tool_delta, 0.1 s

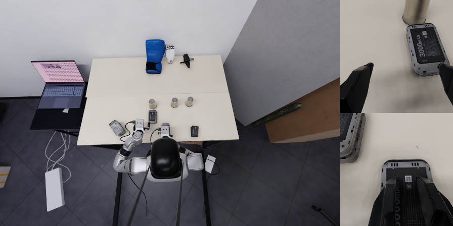R -37 981 250, -3 57 82, 100 1 3, 23. L -192 921 276, 7 58 81, 100 0 -8, 73. Camera 1006, 0 94 35, 100 0 0

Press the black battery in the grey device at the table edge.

R496502501500498498498 L500500500500500500499
